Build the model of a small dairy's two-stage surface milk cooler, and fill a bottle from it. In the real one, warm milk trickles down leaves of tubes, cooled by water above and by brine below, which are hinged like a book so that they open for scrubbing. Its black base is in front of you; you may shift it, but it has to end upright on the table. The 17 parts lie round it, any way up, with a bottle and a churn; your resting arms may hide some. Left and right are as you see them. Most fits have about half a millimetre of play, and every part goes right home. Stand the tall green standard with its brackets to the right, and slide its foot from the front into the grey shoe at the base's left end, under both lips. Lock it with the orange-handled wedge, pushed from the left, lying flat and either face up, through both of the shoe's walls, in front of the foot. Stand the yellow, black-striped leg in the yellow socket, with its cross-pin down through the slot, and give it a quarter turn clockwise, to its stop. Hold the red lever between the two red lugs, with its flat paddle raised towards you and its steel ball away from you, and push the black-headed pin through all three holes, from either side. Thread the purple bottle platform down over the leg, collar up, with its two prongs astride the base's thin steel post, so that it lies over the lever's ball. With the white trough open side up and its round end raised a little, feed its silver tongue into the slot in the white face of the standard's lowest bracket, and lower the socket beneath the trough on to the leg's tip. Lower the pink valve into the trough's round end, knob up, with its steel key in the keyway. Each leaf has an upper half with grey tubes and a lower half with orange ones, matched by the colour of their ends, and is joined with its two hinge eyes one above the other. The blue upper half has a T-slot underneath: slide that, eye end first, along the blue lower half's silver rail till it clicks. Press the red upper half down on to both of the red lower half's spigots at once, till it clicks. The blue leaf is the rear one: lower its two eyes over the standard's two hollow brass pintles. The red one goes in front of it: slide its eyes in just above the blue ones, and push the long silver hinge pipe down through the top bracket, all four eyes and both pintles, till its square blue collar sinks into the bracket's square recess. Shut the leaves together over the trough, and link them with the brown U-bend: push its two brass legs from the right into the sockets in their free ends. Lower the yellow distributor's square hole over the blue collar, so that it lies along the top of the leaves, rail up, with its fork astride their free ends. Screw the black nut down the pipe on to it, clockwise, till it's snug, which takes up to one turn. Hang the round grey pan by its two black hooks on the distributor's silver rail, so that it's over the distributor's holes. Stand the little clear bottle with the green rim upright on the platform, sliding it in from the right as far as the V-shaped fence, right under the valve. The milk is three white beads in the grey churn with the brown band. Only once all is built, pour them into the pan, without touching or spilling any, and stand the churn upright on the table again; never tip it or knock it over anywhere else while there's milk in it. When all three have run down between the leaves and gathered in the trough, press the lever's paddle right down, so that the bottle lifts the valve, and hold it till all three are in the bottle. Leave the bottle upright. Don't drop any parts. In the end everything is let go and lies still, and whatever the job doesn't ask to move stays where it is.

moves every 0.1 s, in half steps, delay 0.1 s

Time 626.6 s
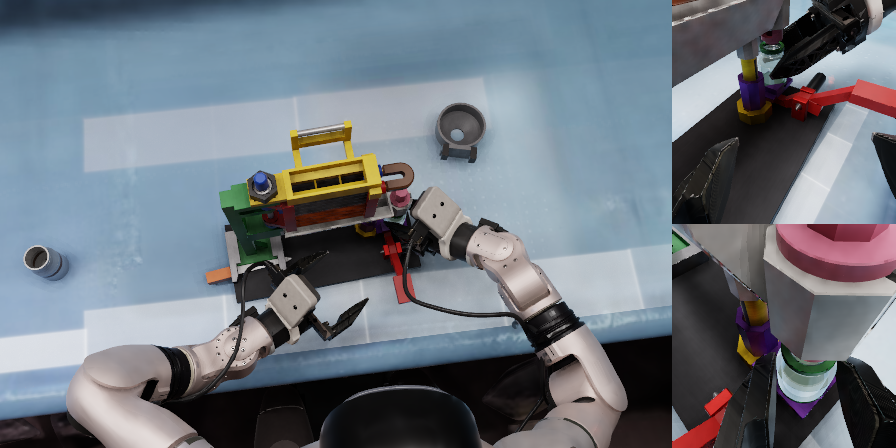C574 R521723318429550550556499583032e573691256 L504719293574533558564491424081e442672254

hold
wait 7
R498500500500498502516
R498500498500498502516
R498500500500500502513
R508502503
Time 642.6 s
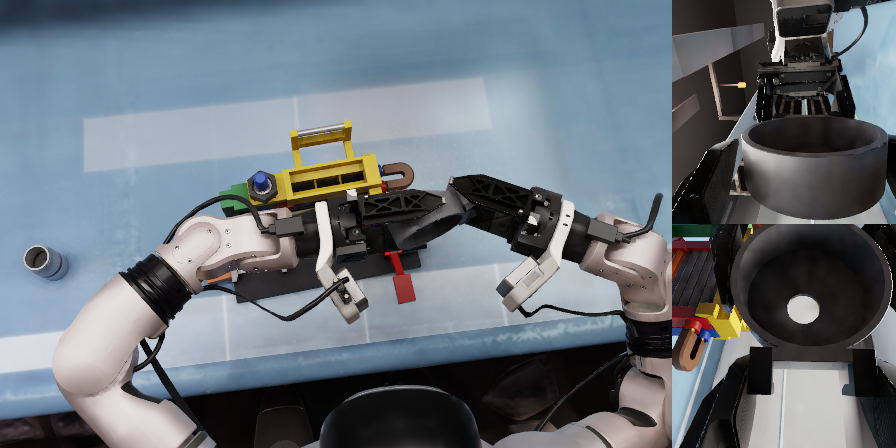C574 R529654303406503535498400502051e587674252 L525653296599495516505600497081e445651261

L500504498
L500504498
L500504498
hold
hold
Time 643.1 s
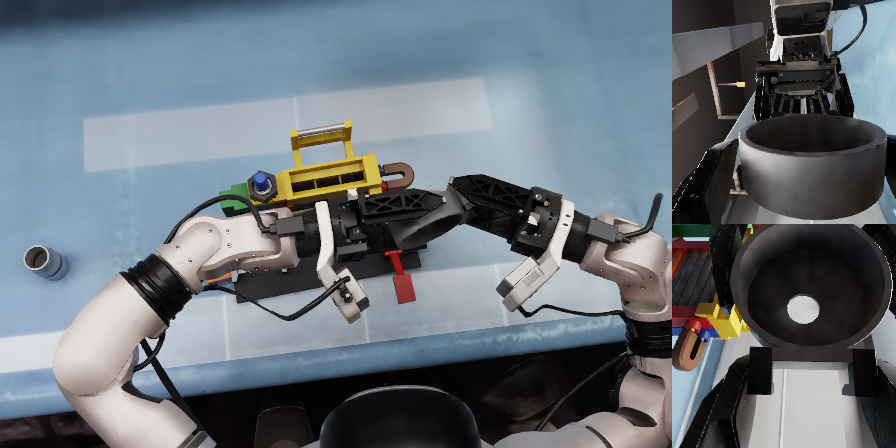C574 R529654303406503535498400502051e587674252 L525654296598496517505600497081e446651261

L500502500500500502460
L500502500500500502460
L500500500500500500460
L500500500500500500460
L500500500500500500460
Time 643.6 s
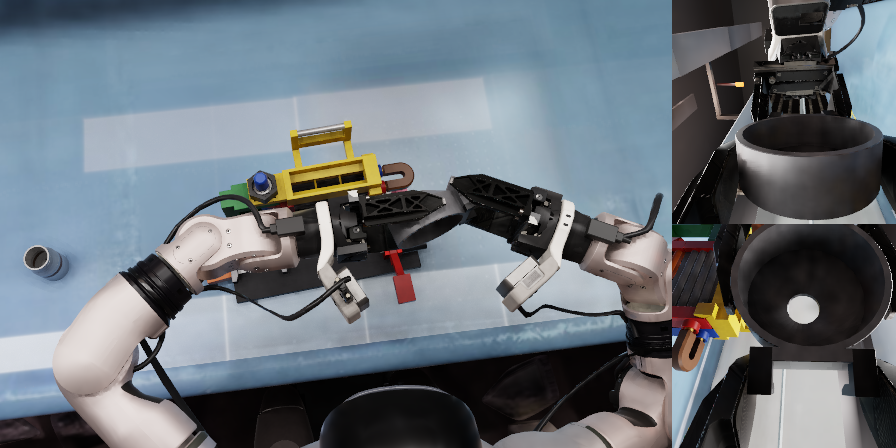C574 R529653303406503535498400502051e587674252 L525654296599496517504600496073e446651261

hold
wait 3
R500502500500500500516
R500502500500500500516
R500502500500500500513
hold
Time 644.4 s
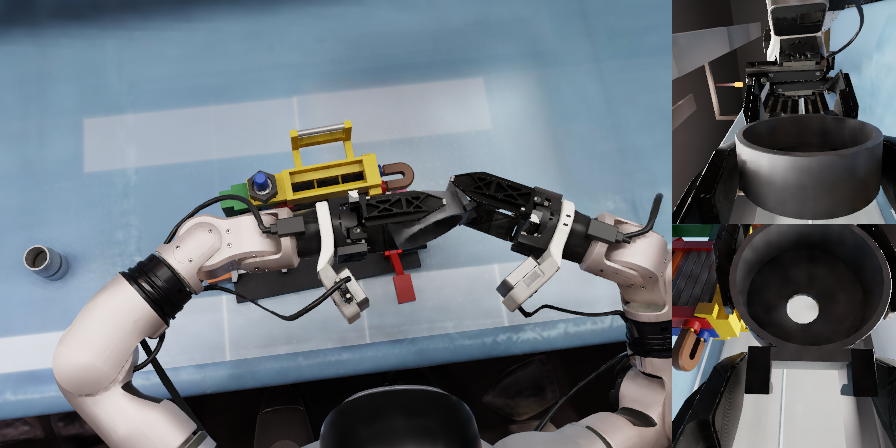C574 R529653303406503535498400502065e587674252 L525654296599497517504600496073e446651261

hold
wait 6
R515498496
R525498491
R530496487
R521492490
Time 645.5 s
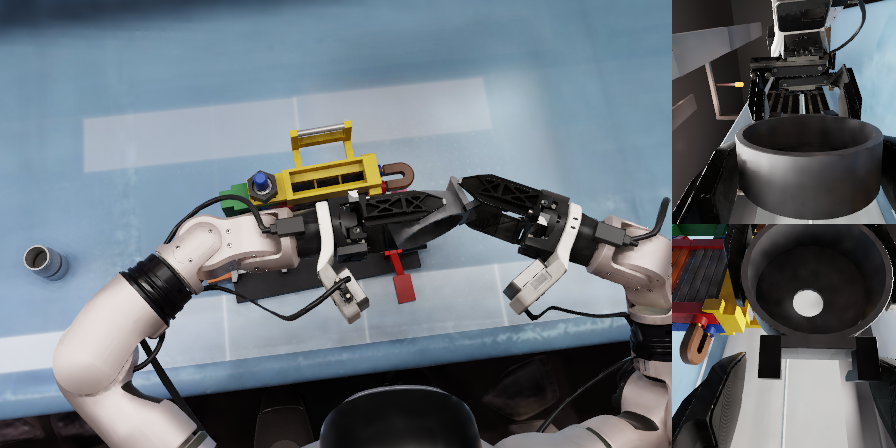C574 R531654302407503536498400503066e587674251 L525654296599497517504600496073e446651261

R517492492
R517494492
R517496492
R517494494
R517494494
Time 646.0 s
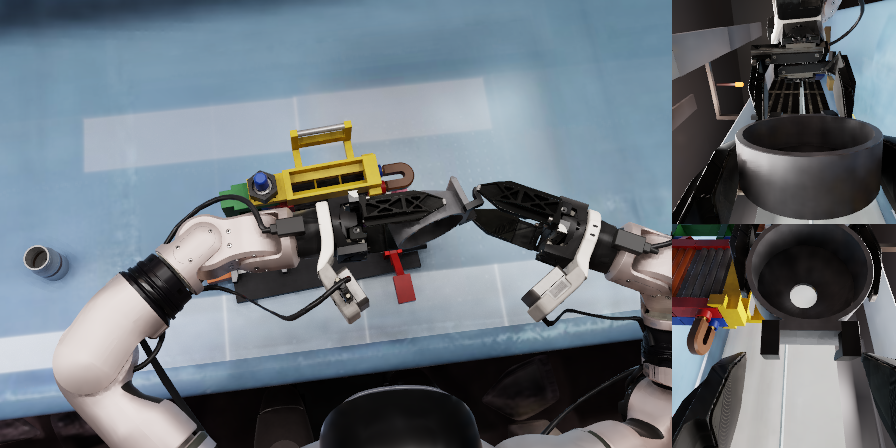C574 R535653300407503536498400502066e588674249 L525654296599497517504600496073e446651261

R517496494
R511496495
R504496498
hold
hold
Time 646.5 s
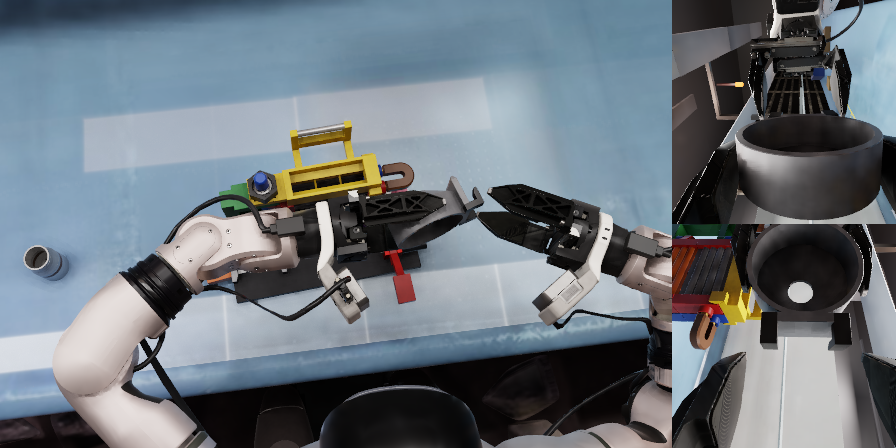C574 R538653300407503536498400502066e589673247 L525654296599497517504600496073e445651260

hold
R512510501487502505500 L492498503497490488490
R522522502475504509500 L485494508497480475490
R530530501464506512500 L483494508496474467490
R532528501462508514500 L485490506498474468490
R530528503460508514500 L483490506498474466490
R530526503462508516500 L483490506500474466490
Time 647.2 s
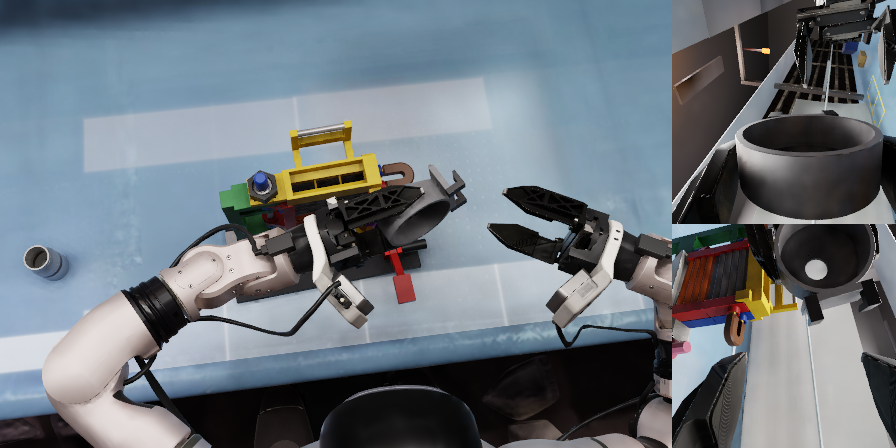C574 R543659300408504538505403524066e590673243 L522653298592478534525597494073e442655258

R524532503462508516507 L481490506498474466490
R520538500460508516507 L481490506498472466490
R510544499460506514507 L483490506496474465490
R502548498460506514500 L483492506496474465490
R492556495460506514506 L481492508494474465490
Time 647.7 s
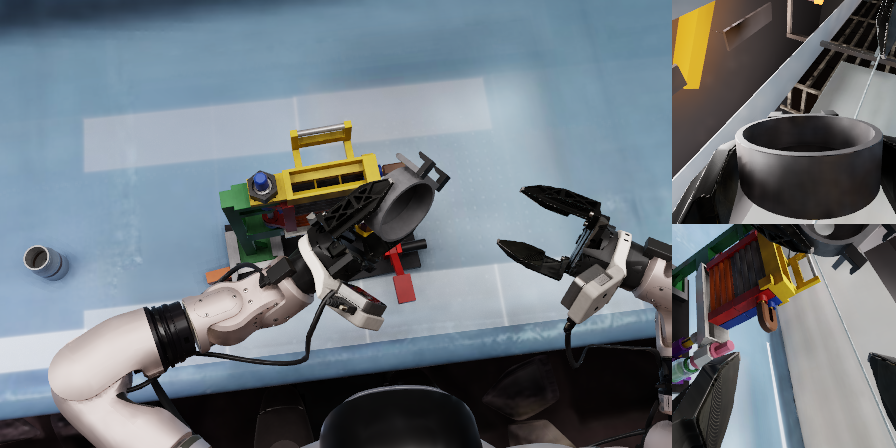C574 R547667300410507543517415550074e591674238 L518652301573458553551586498073e442661257

R487562495460508516505 L479492508494474465490
R479564494460508516506 L479492508492476465490
R475566493460508516500 L477492508492476465490e523548511
R469572491458506514500 L477494510488478462490e525550509
R469576491458506514500 L475492511488478462490
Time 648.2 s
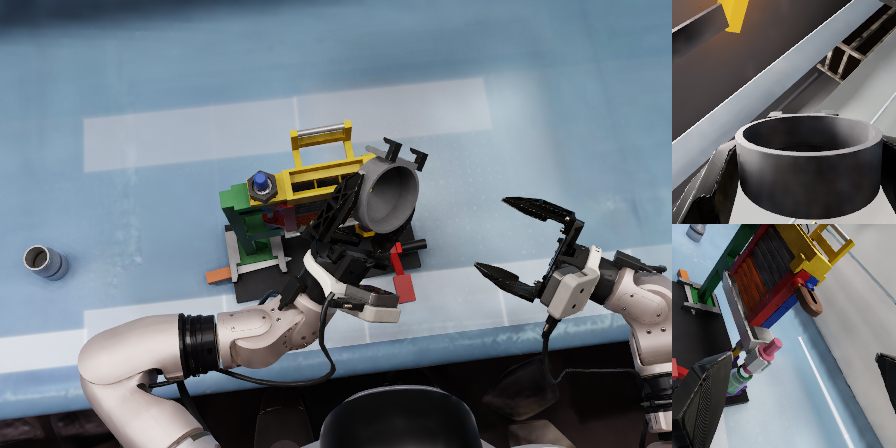C574 R544681299411509545530436571082e591676234 L513652304547447570572569504073e446670260

R471570489463506510500 L477490512488480462490
R473564489467506508500 L475494511486480464490
R483542492479502504500e491520493 L474498513484482464490
R490522495490500501500e492516495 L474500513484484462490
R496508496 L476500514482486462490
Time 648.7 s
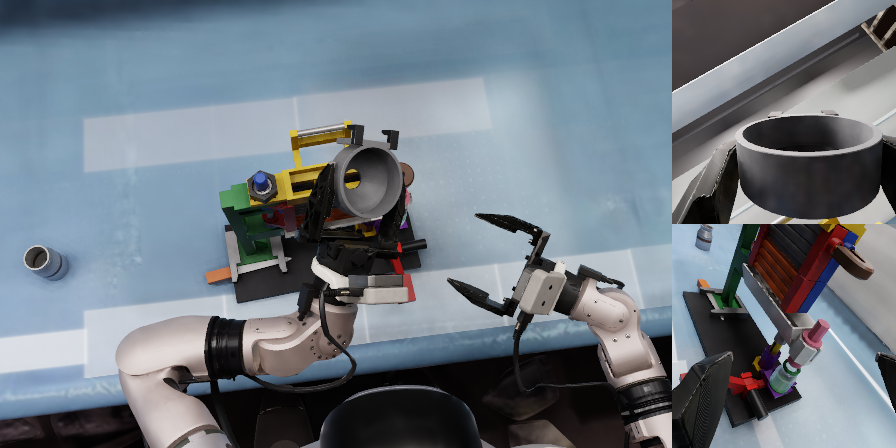C574 R539693298412513546537457582082e589680233 L508652308519447583588547509073e453678262

L474502517480486462490
R496502498 L474502517480486464490
R496502498 L474504519480488464490e543542493
L474506517480488464490e547544489
L472506519480486462490
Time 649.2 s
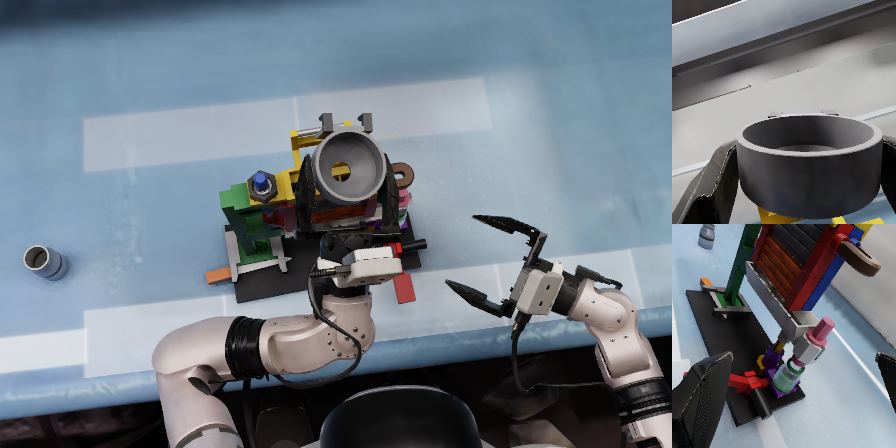C574 R539693297412513546537457583082e589681233 L503653312497461592597522513073e461685262

L476506516485488468490
L483514512487490474490
L489512507492494483490
L496510502497498490490e522524484
L500512498e518526480
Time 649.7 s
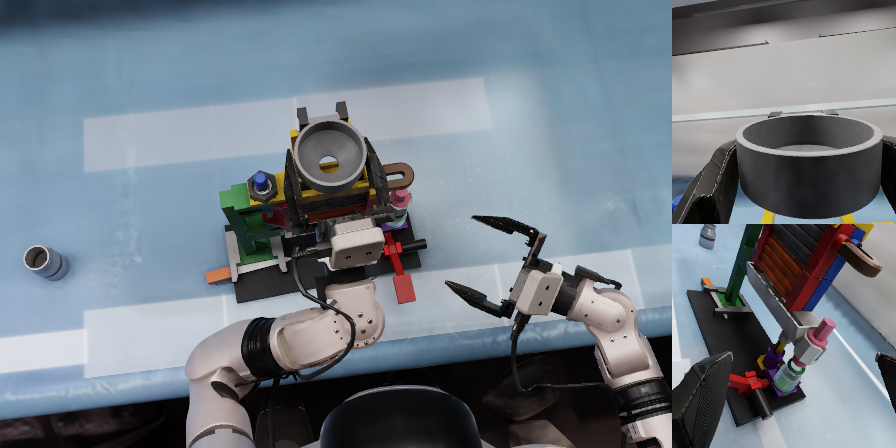C574 R539693297412514546536457583082e589681233 L498656315482475595598504519073e468690261

L500508496
L501504494506500501490
L503504494
L507502495
L507498495e511508493
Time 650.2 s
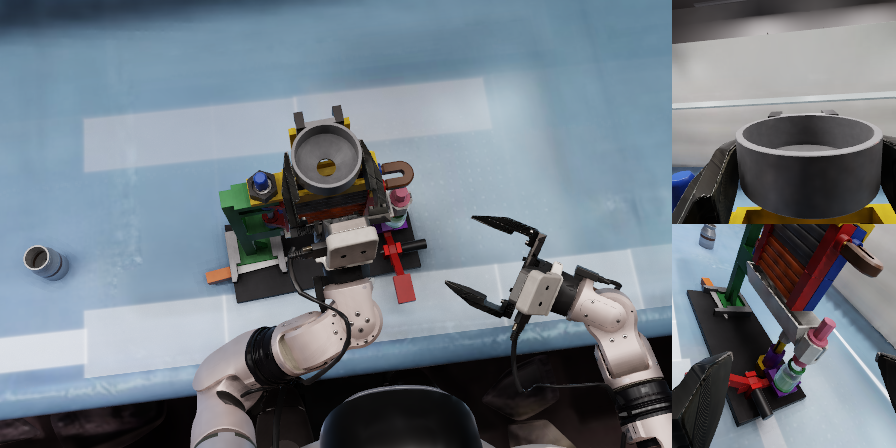C574 R539693297412514546536457583082e589681233 L498659316481476595598501520073e470694258

L507496493e511508493
L505494492
L505492492
L505492492
L507494493
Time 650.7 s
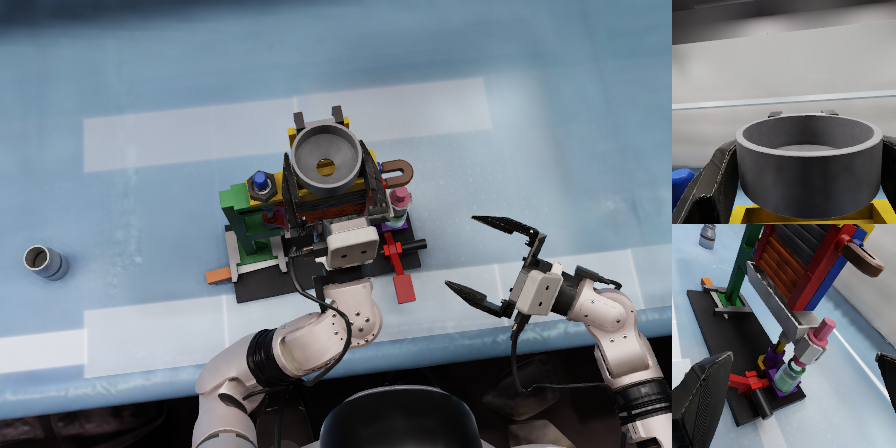C574 R539693297412514546536457583082e589681232 L498659316481476595598502520073e470695257

L507496495
L504498496
hold
hold
hold
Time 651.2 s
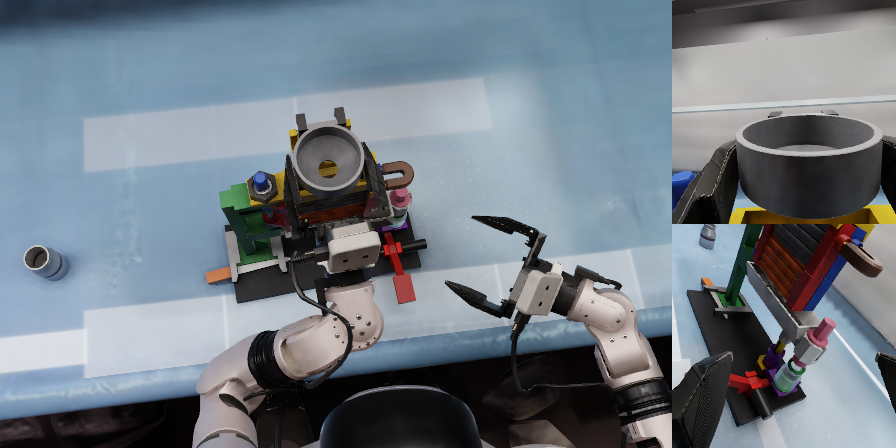C574 R539693297412514546536457583082e589681232 L498658315482474595598502520073e471695257

hold
L500504502498498498490
L498506502
L498506502
L496504502
L498502502
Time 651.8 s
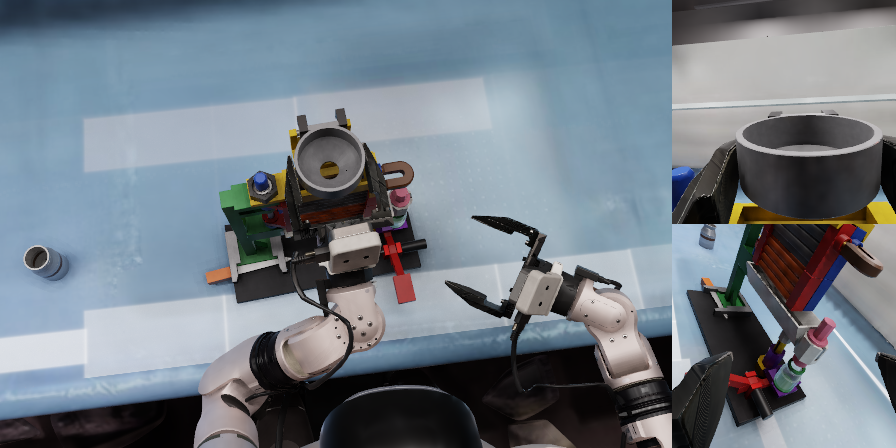C574 R539693297412514546536457583082e589681232 L498659315481475595598501520073e471695256

L498502502
L498502502
hold
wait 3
L500504500
L500508500
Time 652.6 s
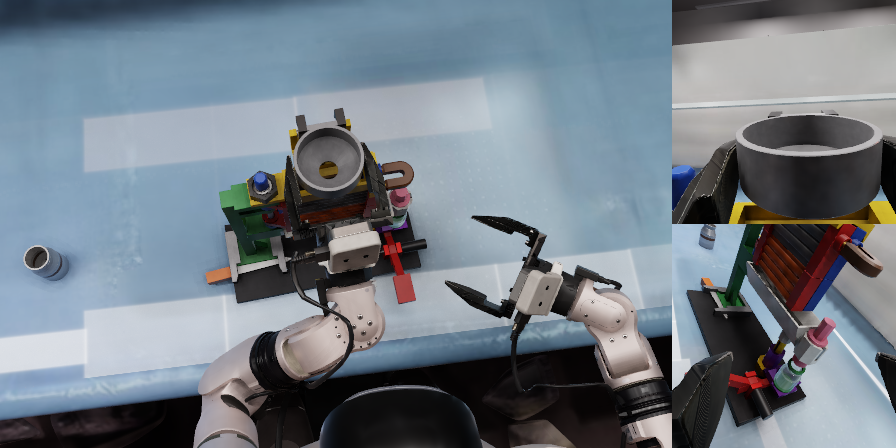C574 R539693297412514546536457583082e589681232 L498659315481475595598501520073e471695256

L500512500
L500512500
L500512500
L500512500
L500512500e505510489
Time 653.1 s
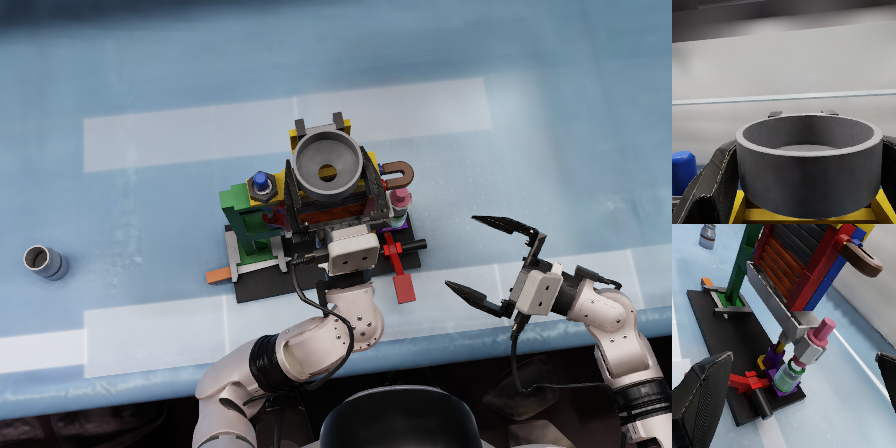C574 R539693297412514546536457583082e589681232 L498662315480475595598501521073e470696255

L500512500e505510487
L500506500
hold
hold
hold
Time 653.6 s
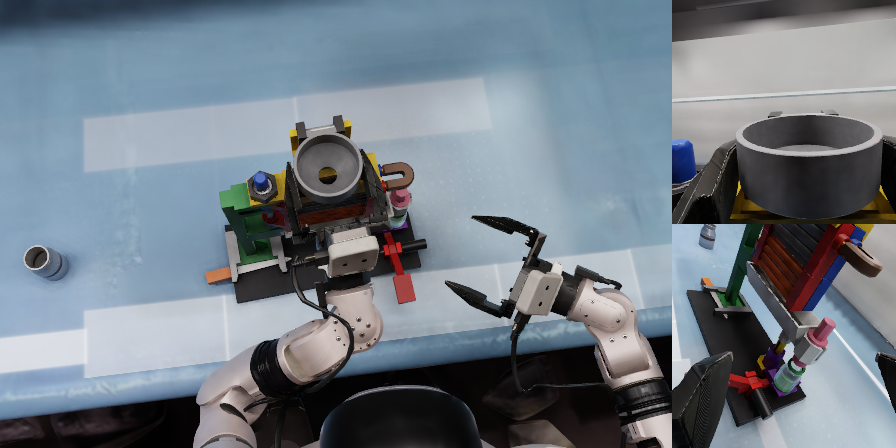C574 R539693297412514546536457583082e589681232 L498664315481475595598501520073e470697253

hold
L500500500498500498514
L500500500498500498510
L500502500498500500509
hold
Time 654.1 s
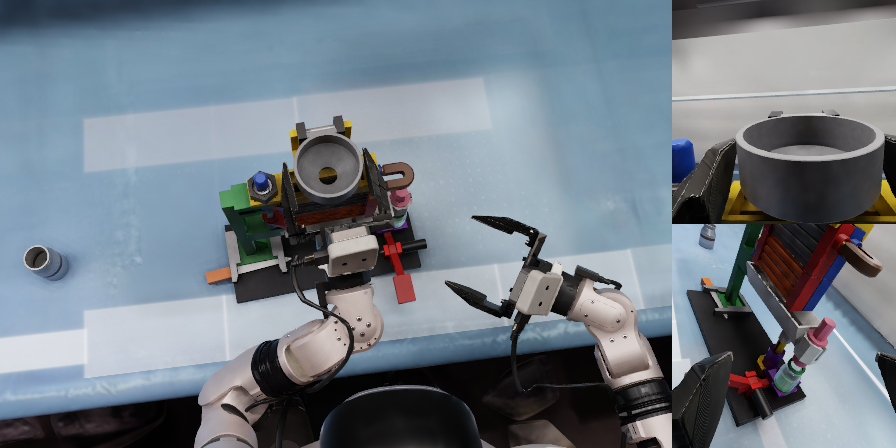C574 R539693297412514546536457583082e589681232 L498664315480475595598501521082e471698253

hold
hold
hold
hold
hold
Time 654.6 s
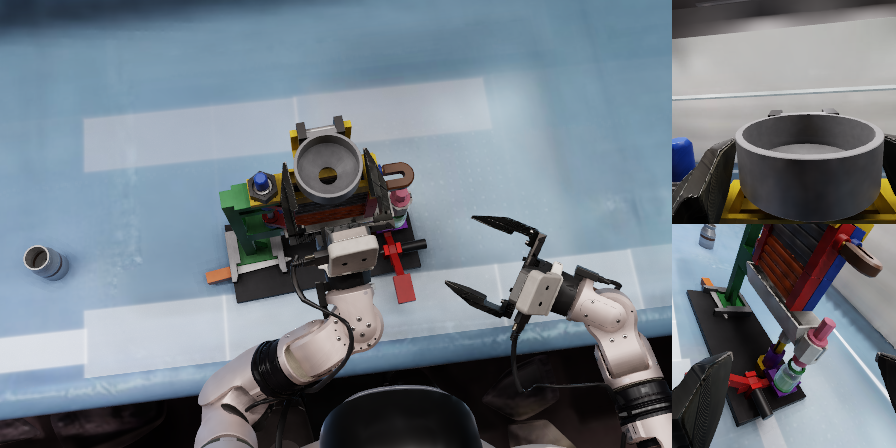C574 R539693297412514546536457583082e589681232 L498664315480476595598501520082e471698253

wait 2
L504504486
L505506474
L507506469
L505500476
L504500480
L504500482
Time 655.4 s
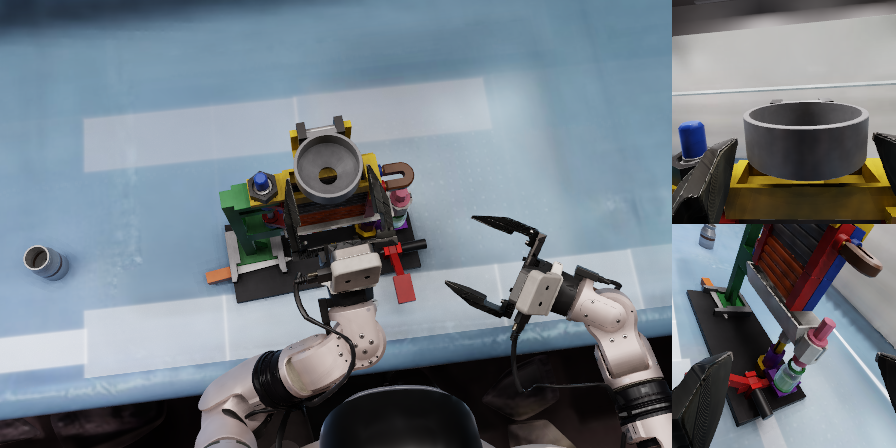C574 R539693297412514546536457583082e589681232 L499665311481477595598501520082e471699251

L504502482
L504500482e510512481
L504500482e512514479
L502500484
L501496490
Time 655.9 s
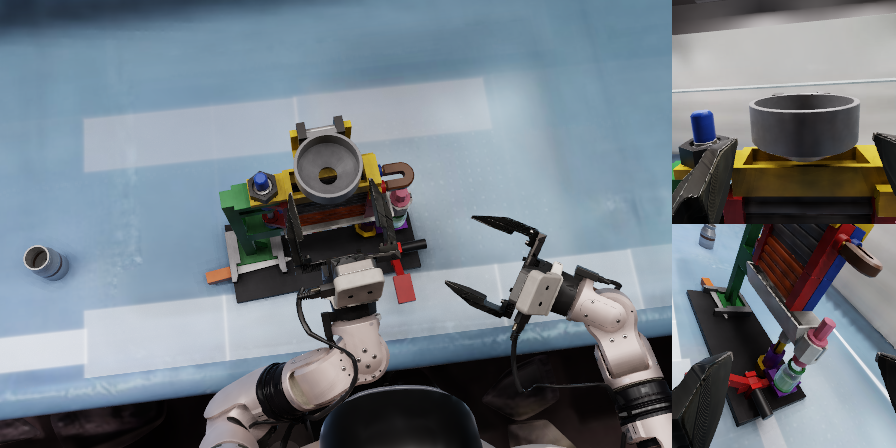C574 R539693297412514546536457583082e589681232 L499666307480477595598500520082e472701248

L503496494
hold
hold
L509476493513496509500
L517456488524494519500
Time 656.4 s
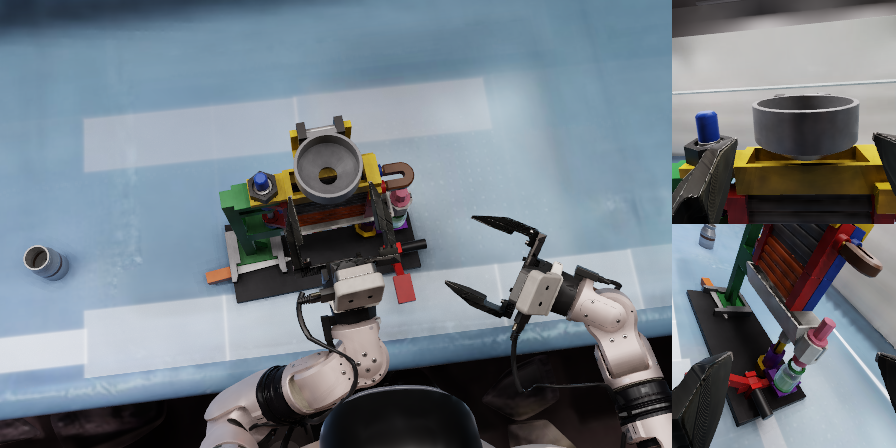C574 R539693297412514546536457583082e589681232 L500666306480475595598501521082e472701248

L520442480534490524500
L519444474536486524500
L498458466532476518500e514498504
L480470462527468511500e517508490
L450490464518460500500
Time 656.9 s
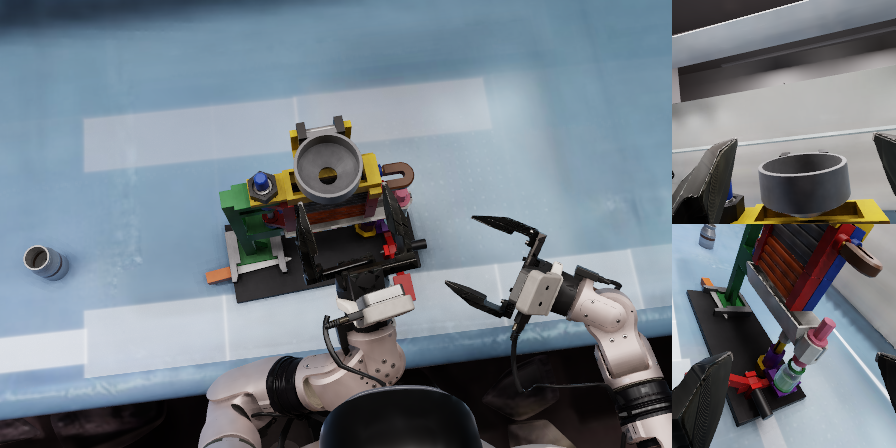C574 R539693297412514546536457583082e589681232 L502655301476452584595508531082e473699252

L431504470511458493500
L448510482505470492500
L442504494505476490500e503516470
L430500500507478487500e498516468
L431500503509480487500
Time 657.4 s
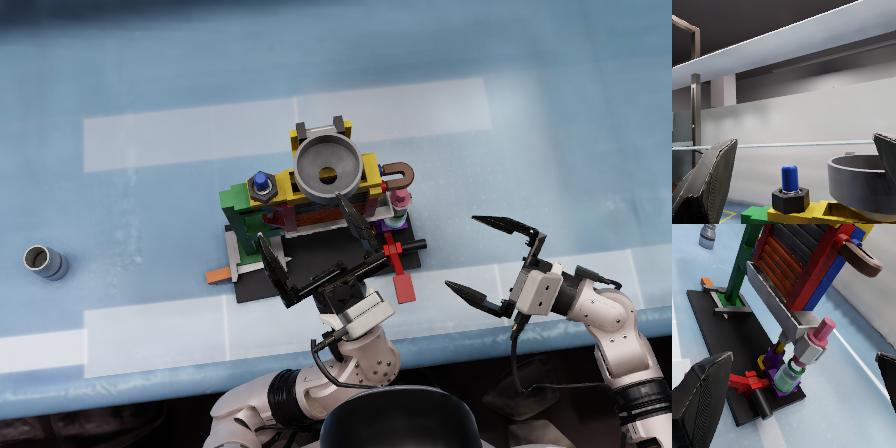C574 R539693297412514546536457583082e589681232 L490656297455449573585502553082e474702247

L431488505513484491500
L425488506515486492500
L423488508513486491500e479504486
L423486506515490492500e482504484
L419480503517490496500
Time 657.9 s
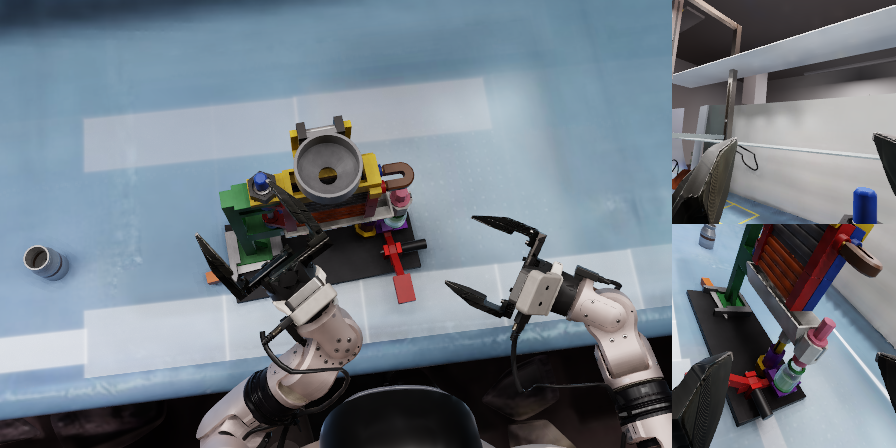C574 R539693297412514546536457583082e589681232 L473654298443447562577490563082e469703243

L417474503518490500500
L441484506510494497500
L440498514502496500500
L433508521494496503500
L421512528491496505500
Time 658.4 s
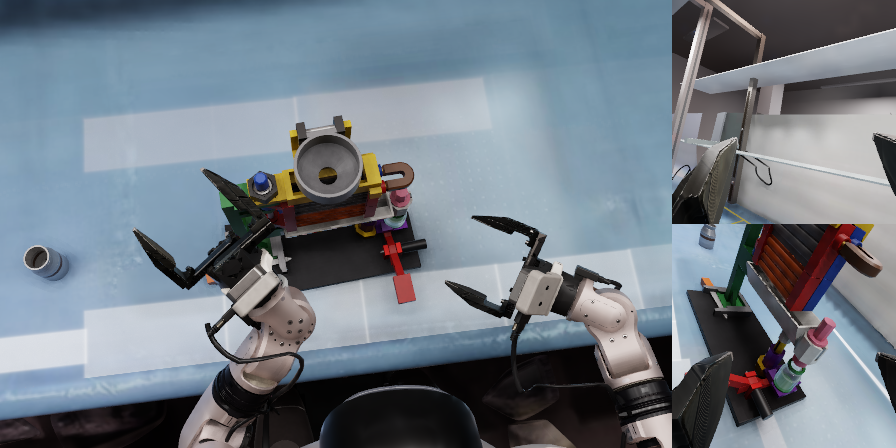C574 R539693297412514546536457583082e589681232 L458650299439442554573484566082e463702241

L443510520494498501500
L447522522488498501500
L443534526482500500500
L443536526482498502500
L443542524480500498500
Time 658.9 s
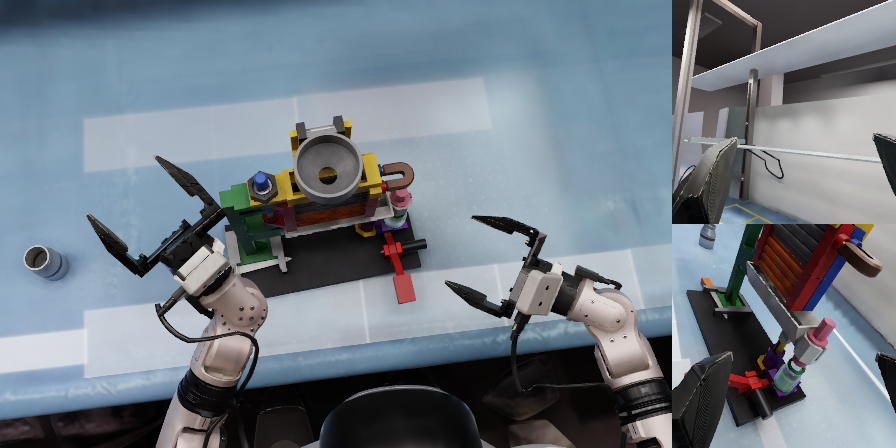C574 R539693297412514546536457583082e589681232 L445655304440446558573493568082e456700238

L443550524476500497500
L439556522474500495500
L440560518475502493500
L442564514475502491500
L443566510475502491500
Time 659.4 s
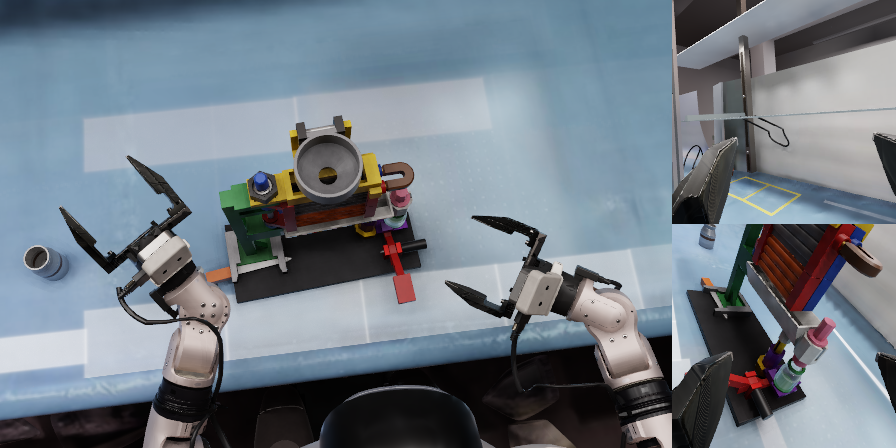C574 R539693297412514546536457583082e589681232 L434668309439460568574504568082e453699233

L459546508483500494500
L460548502485500492500
L458558499483502490500
L450570497479502488500
L462548496485500492500
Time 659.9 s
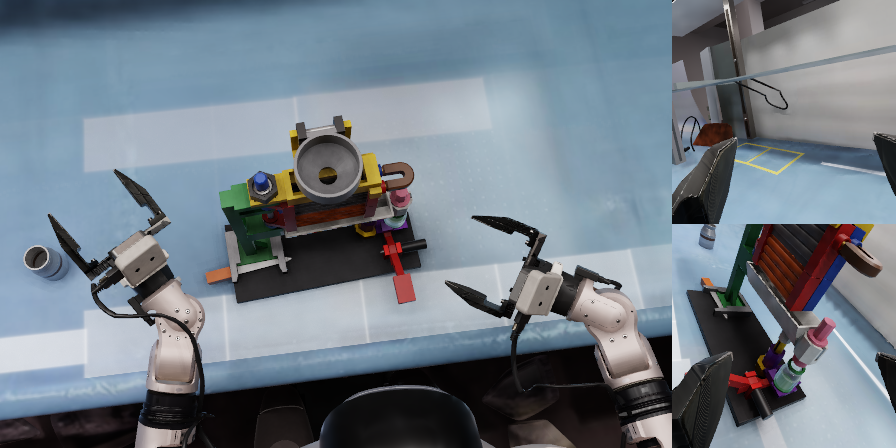C574 R539693297412514546536457583082e589681232 L426682310439476575576509565082e451699229

L463548490485500490500
L459556485483500488500
L452566483481500486500
L461546486487500489500
L462546482489500489500e504502484
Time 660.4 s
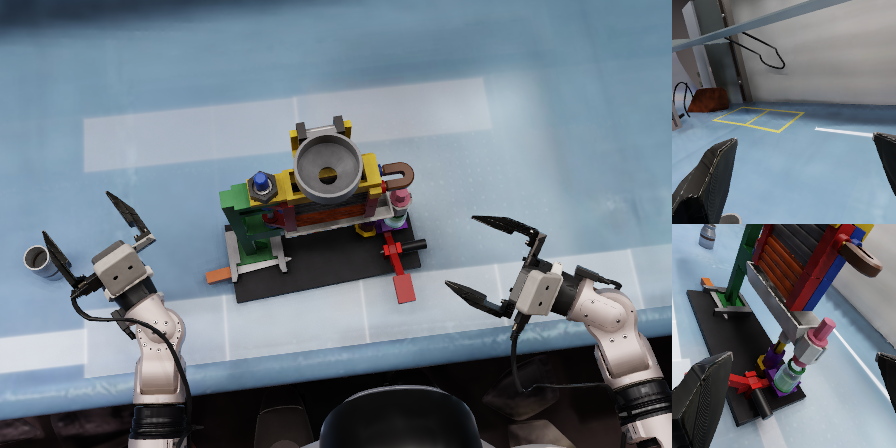C574 R539693297412514546536457583082e589681232 L419696308438492578578511562082e450699225

L460554476487500487500e506504483
L455564469486498484500
L464546476489498489500
L465546472491498487500
L464552464492498485500
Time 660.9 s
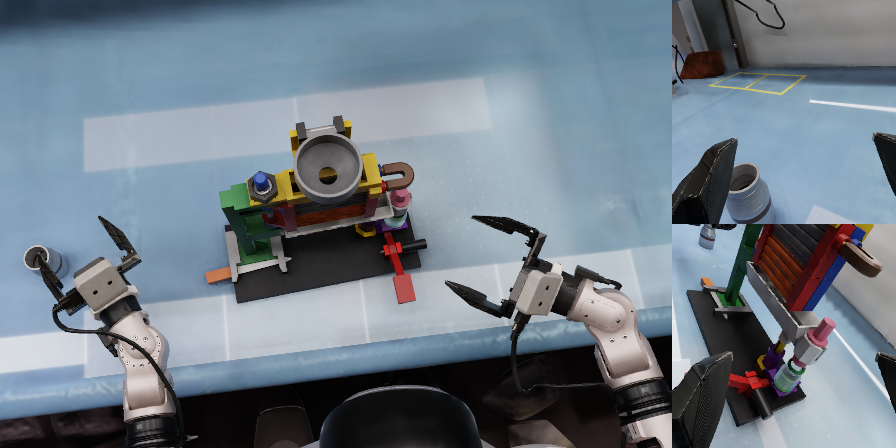C574 R539693297412514546536457583082e589681232 L413708304439507579579509560082e451699221

L460560457490498481500
L467542468494498485500
L471536473493498487500
L471532473495496489500
L471532471495496491500
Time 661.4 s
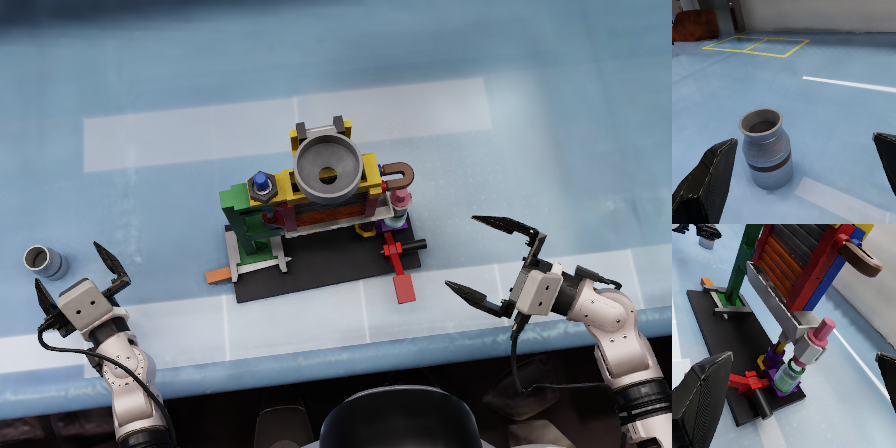C574 R539693297412514546536457583082e589681232 L408719297441519579581504559082e451699219

L473524473497496492500
L478520478497498494500
L477514485
L477510491500496498500
L476508495500496498500
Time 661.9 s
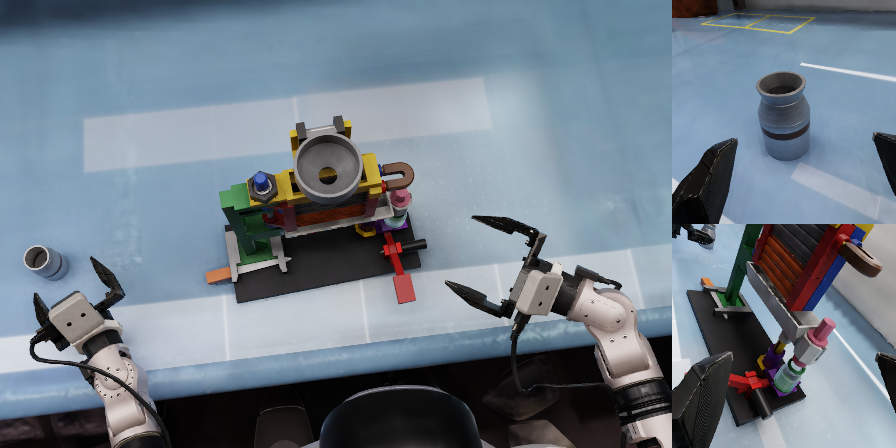C574 R539693297412514546536457583082e589681232 L405725294442525578581501559082e451699218

L476506497500496496500
L478508496
L478506496
L481500494
L485496494
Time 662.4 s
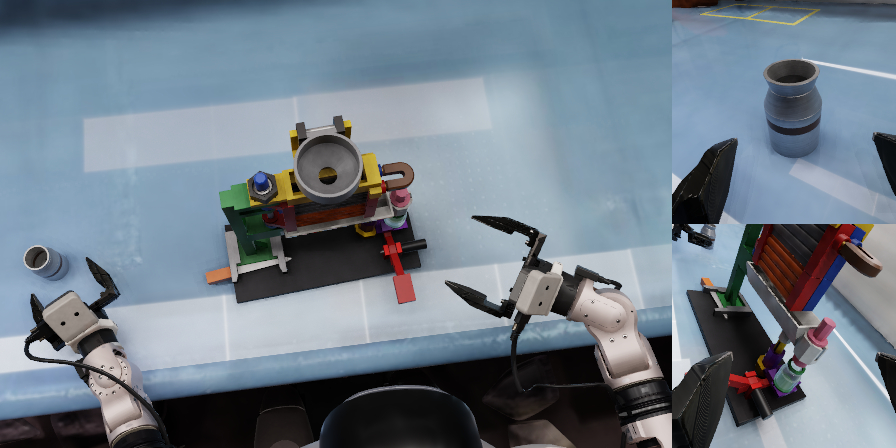C574 R539693297412514546536457583082e589681232 L403728294442527577580500560082e451699220

L489492495
L488492497
L488492497
L488492497
L490494497
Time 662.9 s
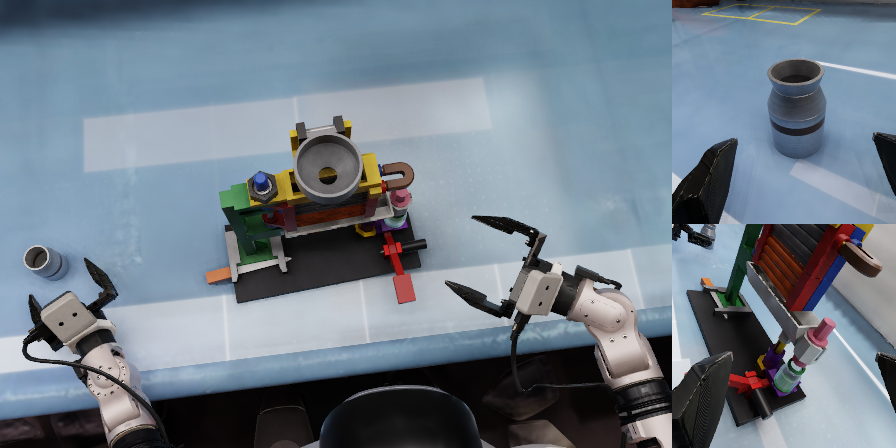C574 R539693297412514546536457583082e589681232 L402728294442527577580500560082e451699221

L494496497
L496498498
hold
hold
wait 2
L493504511498500500476
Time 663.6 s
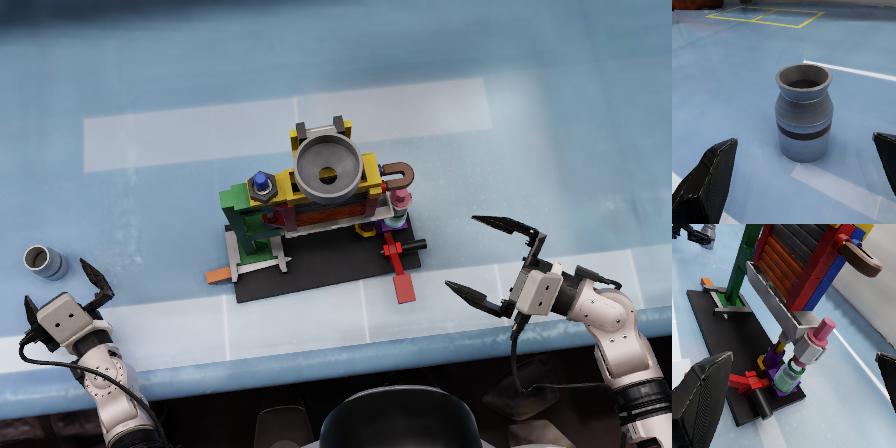C574 R539693297412514546536457583082e589681232 L401727294441526577579500561082e450699221

L486508519498500500476
L483510522498500500487
L488512517
L491510513
L493508513
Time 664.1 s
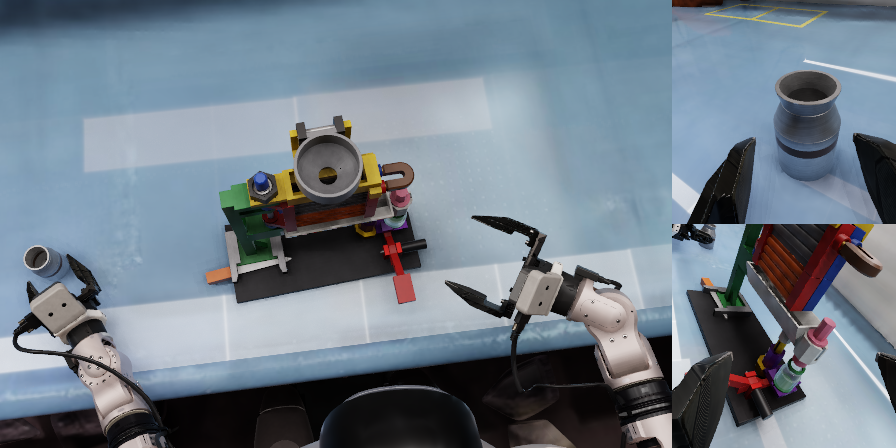C574 R539693297412514546536457583082e589681232 L398728297441527576579499562059e450698227

L497504510
L497504510
L496504514
L494504515
L497504510
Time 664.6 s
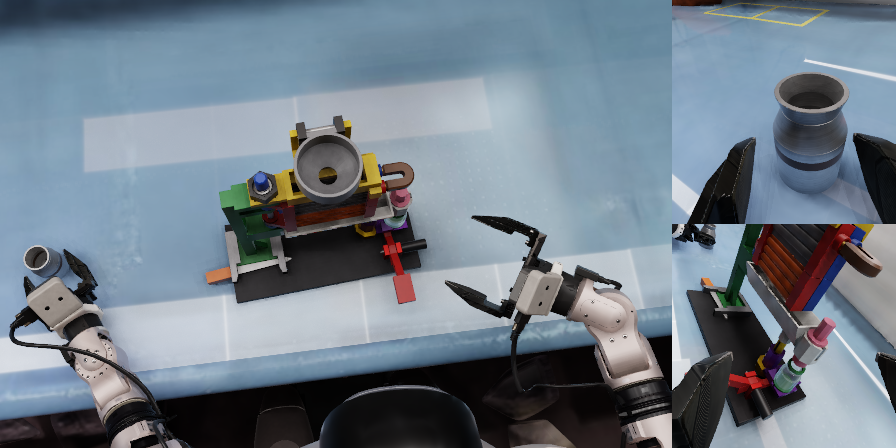C574 R539693297412514546536457583082e589681232 L396729299441527576579499562059e449698230

L499502506
L503500506
L503498506
L503496506
L505498507
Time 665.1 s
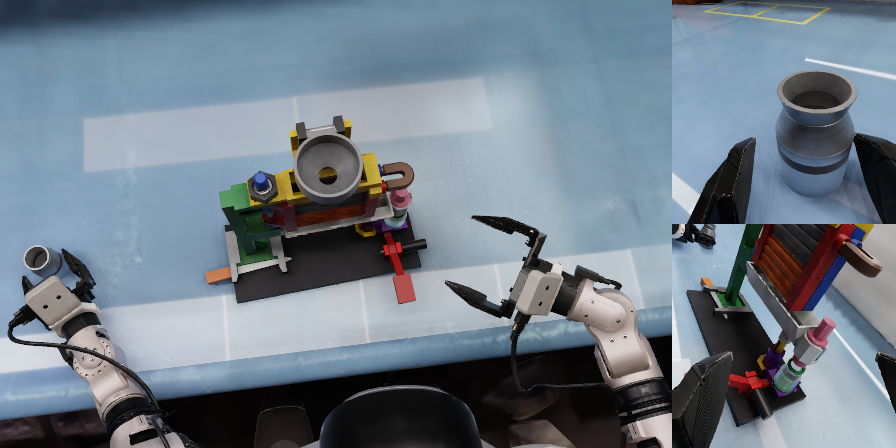C574 R539693297412514546536457583082e589681232 L396730300441527576579499562059e449697232

L505498507
L504498504
L504500504
hold
hold
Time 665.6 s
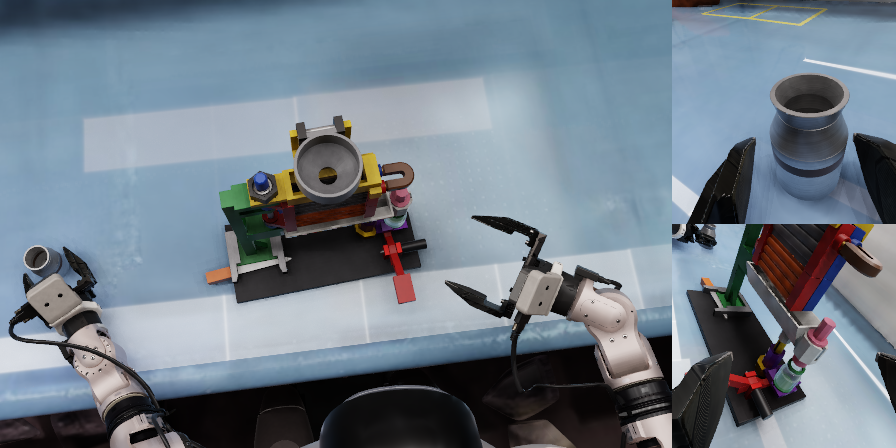C574 R539693297412514546536457583082e589681232 L396730301441527576579500561059e449697232

hold
hold
L500502498500500500460
L500502498500500500460
L500500498500500500460
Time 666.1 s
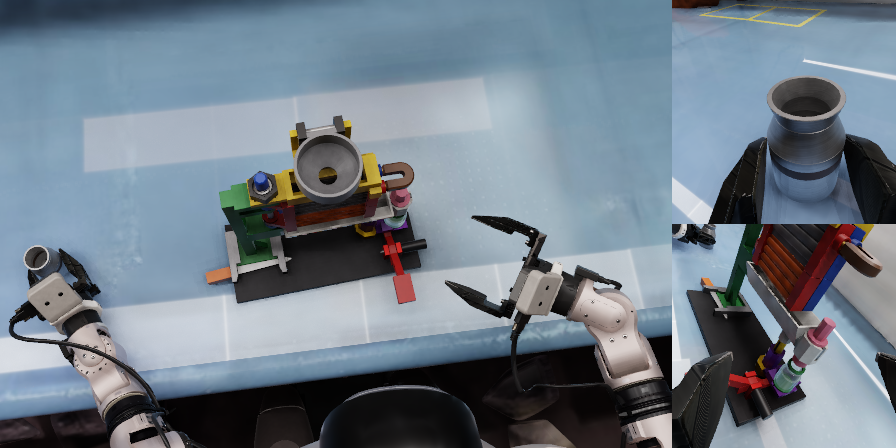C574 R539693297412514546536457583082e589681232 L396729301441527577579500561043e449697233

L500500498500500500460
L500502498500500498460
L500500500500500498460
hold
hold
hold
